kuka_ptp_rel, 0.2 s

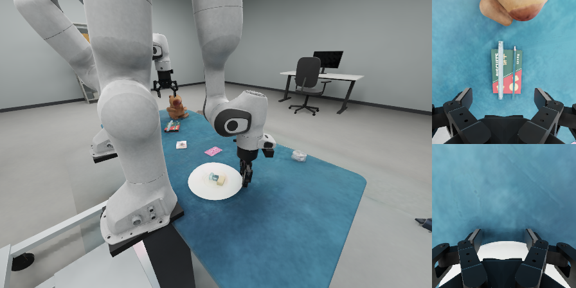R joints -9 9 -5 -165 7 173 -28, 322 -340 18, -2 1 -100, -61 -79 1, 60. L joints 20 -30 -3 -163 -2 133 -83, 322 358 210, 0 0 -100, 85 -53 0, 85. Camera -63 -669 450, 53 70 -49, 80 -60 0

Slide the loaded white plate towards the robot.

R: PTP_REL {A1 -0.10, A2 0.01, A3 0.03, A4 -0.01, A5 0.01, A6 0.02, A7 -0.08}
R: GRIP(59.9)
L: GRIP(85.0)
